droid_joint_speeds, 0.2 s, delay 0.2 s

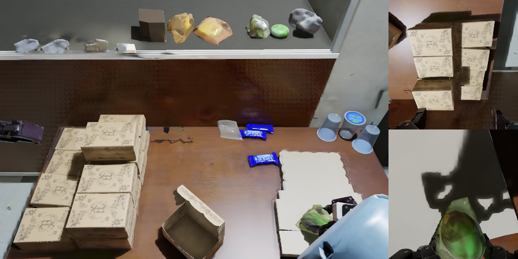R joints 36 -99 145 -119 -54 -116, 376 -331 71, 35 54 -77, -83 55 0, 59. L joints 71 -127 111 -103 -82 -15, 374 360 425, 50 -2 -87, 2 100 -1, 87. Camera -1 3 862, 68 2 -74, 1 -100 -1

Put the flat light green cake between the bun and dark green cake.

[0.00, 0.01, -0.01, 0.02, 0.00, -0.03, 0.49, 0.00, 0.00, 0.00, 0.00, 0.00, 0.00, 0.00]
